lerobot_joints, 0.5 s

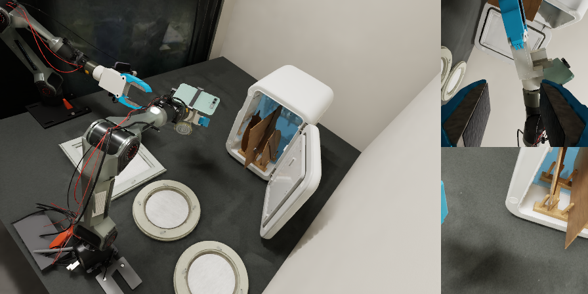R joints 18 98 -73 -2 13 132, 464 -49 173, 66 37 -65, 60 -79 15, 59. L joints 44 63 -21 43 -46 -11, 269 46 234, 55 -84 -1, 36 22 91, 51. Camera -44 -707 863, 52 50 -69, 83 -50 27
{"right_j1.pos": 18.4, "right_j2.pos": 98.5, "right_j3.pos": -72.9, "right_j4.pos": -2.1, "right_j5.pos": 12.6, "right_j6.pos": 131.6, "right_grip.pos": 38, "left_j1.pos": 43.7, "left_j2.pos": 62.5, "left_j3.pos": -20.6, "left_j4.pos": 42.8, "left_j5.pos": -46.1, "left_j6.pos": -11.2, "left_grip.pos": 33}

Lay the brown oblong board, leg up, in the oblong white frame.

{"right_j1.pos": 7.2, "right_j2.pos": 93.9, "right_j3.pos": -52.3, "right_j4.pos": -13.2, "right_j5.pos": -17.1, "right_j6.pos": 134.0, "right_grip.pos": 29, "left_j1.pos": 43.7, "left_j2.pos": 62.5, "left_j3.pos": -20.6, "left_j4.pos": 42.8, "left_j5.pos": -46.1, "left_j6.pos": -11.2, "left_grip.pos": 32}
